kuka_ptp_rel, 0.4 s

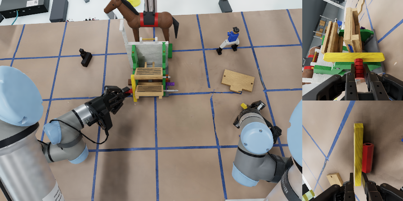R joints 80 -62 150 -218 -103 124, 457 -380 26, 56 -33 -76, -47 63 -62, 19. L joints -80 -135 -136 59 33 99, 529 110 90, 61 -73 -30, -43 2 -90, 20. Camera 175 -20 791, 40 4 -91, -2 -100 -5

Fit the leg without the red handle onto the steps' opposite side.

R: PTP_REL {A1 -0.45, A2 0.18, A3 0.25, A4 -0.62, A5 0.61, A6 -0.02}
R: GRIP(0.1)
L: GRIP(0.0)
